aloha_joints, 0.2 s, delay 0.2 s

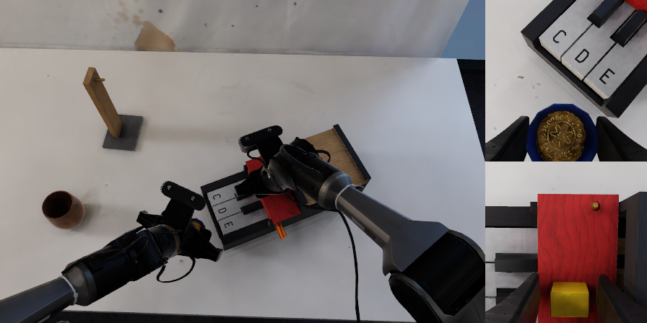R joints 34 108 -78 -5 48 17, 341 -37 114, 28 13 -95, 40 -92 -1, 42. L joints -49 75 -36 19 29 -37, 231 113 124, 44 -21 -87, -42 -91 0, 49. Camera -7 6 875, 46 2 -89, 3 -100 0
[-0.848, 1.303, -0.635, 0.340, 0.500, -0.641, 0.50, 0.586, 1.878, -1.359, -0.079, 0.829, 0.301, 0.42]

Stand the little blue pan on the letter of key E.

[-0.848, 1.303, -0.635, 0.340, 0.500, -0.641, 0.44, 0.532, 1.728, -1.360, -0.050, 1.010, 0.221, 0.30]
